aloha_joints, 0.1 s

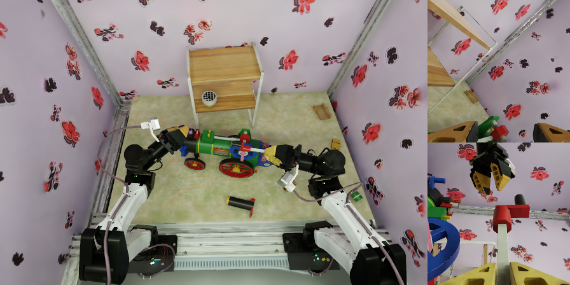R joints 7 54 29 41 -67 -85, 228 -121 315, 26 96 10, -17 -6 98, 7. L joints -8 64 33 46 44 -56, 320 154 327, 62 -76 18, -62 -34 70, 39. Camera -129 44 961, 53 1 -85, -1 -100 -2
[-0.134, 1.114, 0.572, 0.809, 0.764, -0.974, 0.42, 0.130, 0.945, 0.498, 0.718, -1.162, -1.477, 0.08]

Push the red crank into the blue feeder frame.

[-0.109, 1.185, 0.660, 0.810, 0.973, -0.806, 0.41, 0.117, 0.943, 0.476, 0.697, -1.187, -1.515, 0.00]
